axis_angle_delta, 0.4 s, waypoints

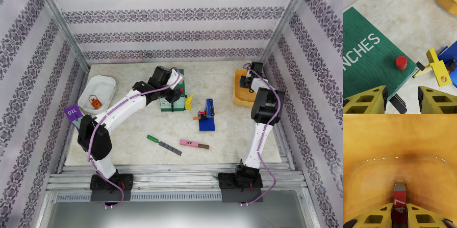R 567 -440 31, 59 -15 -79, -25 -97 -1, 12. L 379 -7 216, 50 -49 -71, -70 -71 0, 32. Camera -162 3 957, 49 1 -87, -1 -100 -2

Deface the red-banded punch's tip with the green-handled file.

right position: -0.5 0.1 -1.5; rotation: 0.50 0.86 0.05 2.0; gripper: 1.0
left position: -0.1 0.1 0.1; rotation: 0.05 -1.00 0.05 0.2; gripper: 3.2
